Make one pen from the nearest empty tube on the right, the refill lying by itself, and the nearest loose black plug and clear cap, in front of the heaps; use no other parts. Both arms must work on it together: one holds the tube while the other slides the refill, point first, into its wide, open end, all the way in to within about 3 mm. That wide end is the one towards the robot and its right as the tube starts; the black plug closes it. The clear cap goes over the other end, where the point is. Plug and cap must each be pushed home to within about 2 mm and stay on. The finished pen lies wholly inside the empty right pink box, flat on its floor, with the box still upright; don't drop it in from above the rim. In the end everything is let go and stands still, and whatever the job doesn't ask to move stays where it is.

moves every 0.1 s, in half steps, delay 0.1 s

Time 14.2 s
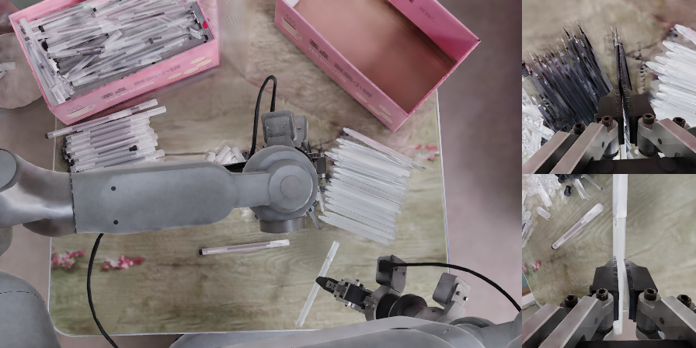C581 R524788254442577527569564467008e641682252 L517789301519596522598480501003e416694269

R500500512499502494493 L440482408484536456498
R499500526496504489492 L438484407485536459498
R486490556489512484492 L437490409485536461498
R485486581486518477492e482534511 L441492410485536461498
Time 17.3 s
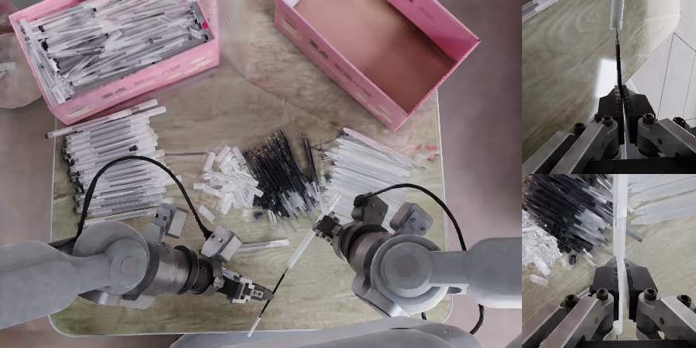C581 R522787276470593521576537446008e633694256 L505785248568571481565430470003e383679238

L508502512
L507504516
L505504517e509494526
L505506519e509492528
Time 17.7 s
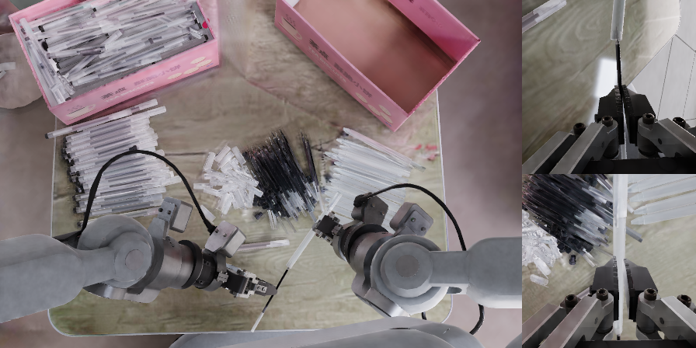C581 R522787276470593521576537446008e633694256 L507786251568571481565430471003e384680240

L505506515
L506504513
L504502511
L504502511
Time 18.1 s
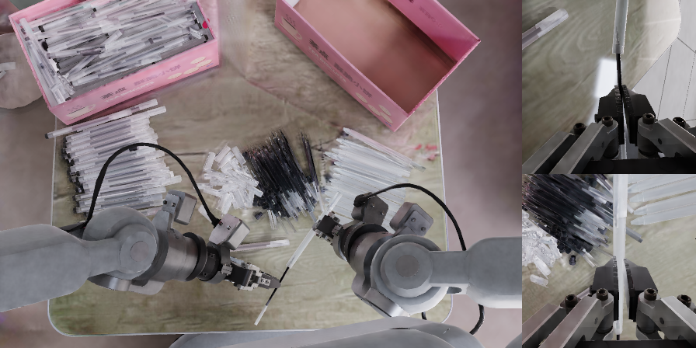C581 R522787276470593521576537446008e633694256 L508786253568571481565430470003e386679244

L502502509e505494515
L502500509e504492513
L501500506
L501500506
